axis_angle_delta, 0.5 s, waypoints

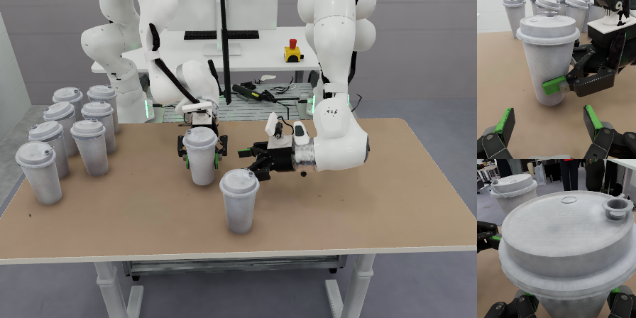R 595 -90 68, 96 -2 -27, -2 -100 0, 68. L 603 -1 76, -21 -94 -26, -98 21 0, 81. Camera 1487 -26 729, -81 3 -58, 4 100 0

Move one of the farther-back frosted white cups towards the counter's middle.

right position: 0.1 0.1 -0.5; rotation: 0.18 -0.86 0.48 0.4; gripper: 2.9
left position: 0.0 0.0 0.0; rotation: 0.67 -0.29 -0.68 0.1
